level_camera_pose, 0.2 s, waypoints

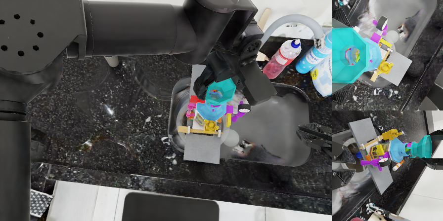R 379 674 156, -66 57 50, 60 -1 80, 10. L 140 629 259, 3 100 -9, -92 -1 -39, 90. Camera 884, 0 95 31, 100 0 0
R595668289434557550560499580010 L535657315503600491408499461090

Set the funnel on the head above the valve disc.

L535658315503600491408499461075
